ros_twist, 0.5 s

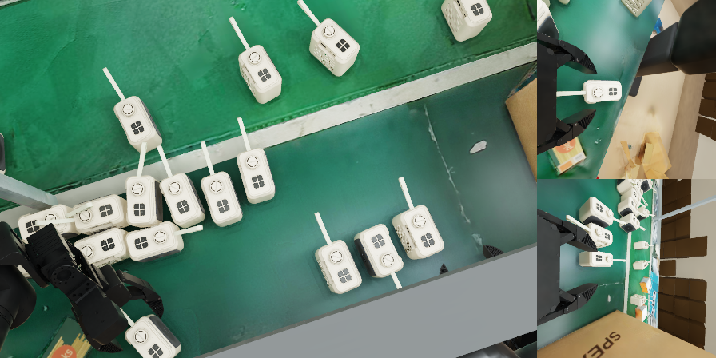R 146 -251 136, 87 0 -50, 0 -100 1, 71. L 249 289 79, -61 -14 -78, -29 96 5, 78. Camera 244 53 1150, 14 -6 -99, -40 -92 0

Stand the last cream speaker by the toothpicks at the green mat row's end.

right_twist: {linear: {x: 0.000, y: 0.000, z: 0.000}, angular: {x: 0.00, y: 0.00, z: 0.00}}
right_gripper: {position: 0.071}
left_twist: {linear: {x: -0.007, y: -0.004, z: -0.008}, angular: {x: 0.01, y: 0.00, z: 0.00}}
left_gripper: {position: 0.029}
